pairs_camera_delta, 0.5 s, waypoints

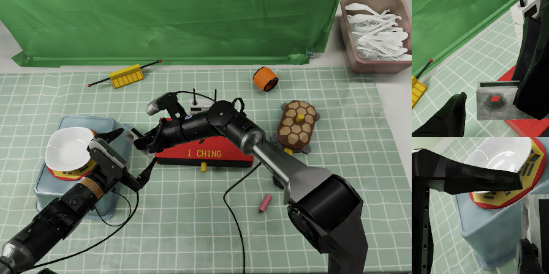R -150 9 733, -86 22 46, 34 -42 84, 26. L -163 24 712, 49 -59 64, 75 66 2, 99. Camera 848, -2 -45 -89

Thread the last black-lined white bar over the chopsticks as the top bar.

R: rotation rx=-0.1 ry=+0.0 rz=+0.0 grip=-26 | L: position x=-14 y=+16 z=-9 rotation rx=-1.2 ry=-0.6 rz=-0.4 grip=+1
